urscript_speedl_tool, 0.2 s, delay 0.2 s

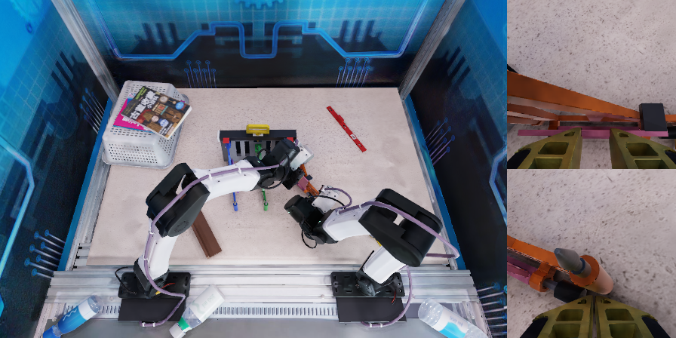R 191 956 410, 18 66 73, 85 27 -45, 0. L 127 879 489, 53 73 43, 62 1 -78, 17. Camera 970, -1 87 49, 100 1 0

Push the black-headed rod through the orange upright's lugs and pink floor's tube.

speedl(in_tool([-0.003, -0.001, -0.010, 0.04, -0.01, 0.03]), a=5) # right
rq_move(255) # right
speedl(in_tool([0.002, -0.001, -0.001, 0.00, 0.00, 0.00]), a=5) # left
rq_move(250) # left
